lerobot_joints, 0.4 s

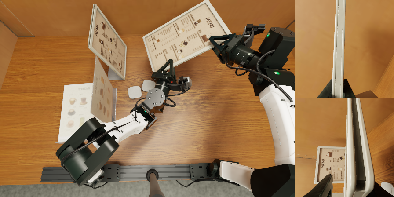R joints -10 86 75 -16 -44 50, 436 -205 327, 74 59 -32, -3 -45 -89, 34. L joints -47 105 51 61 -27 68, 400 -62 255, 94 -34 12, -5 -44 -90, 8. Camera 67 29 793, 34 0 -94, -1 -100 0
{"right_j1.pos": -9.6, "right_j2.pos": 85.7, "right_j3.pos": 74.6, "right_j4.pos": -16.4, "right_j5.pos": -44.1, "right_j6.pos": 50.5, "right_grip.pos": 36, "left_j1.pos": -46.9, "left_j2.pos": 105.1, "left_j3.pos": 51.2, "left_j4.pos": 61.1, "left_j5.pos": -26.8, "left_j6.pos": 67.9, "left_grip.pos": 9}

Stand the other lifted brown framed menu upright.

{"right_j1.pos": -8.9, "right_j2.pos": 86.5, "right_j3.pos": 74.8, "right_j4.pos": -16.7, "right_j5.pos": -43.6, "right_j6.pos": 51.3, "right_grip.pos": 36, "left_j1.pos": -46.9, "left_j2.pos": 105.1, "left_j3.pos": 51.2, "left_j4.pos": 61.1, "left_j5.pos": -26.8, "left_j6.pos": 67.9, "left_grip.pos": 0}
